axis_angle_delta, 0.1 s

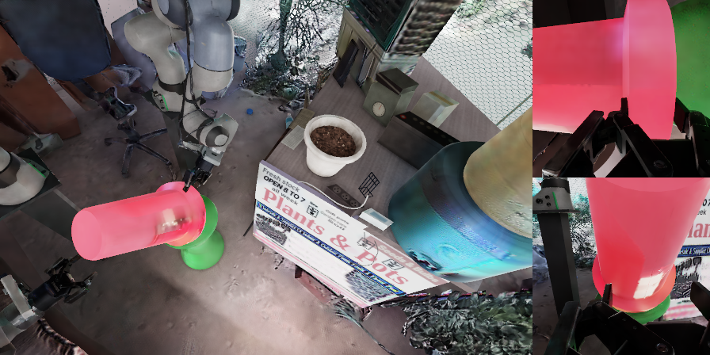R 339 -325 631, 0 100 0, 100 0 0, 87. L 341 93 621, 0 -72 -69, 1 69 -72, 52. Camera 868 -156 1540, -30 47 -83, 75 66 10

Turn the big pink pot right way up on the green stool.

right position: 0.0 -0.8 -0.9; rotation: -0.02 -0.85 -0.52 0.2; gripper: 8.8
left position: -0.1 -1.0 0.4; rotation: 0.97 0.17 0.16 6.4; gripper: 1.4
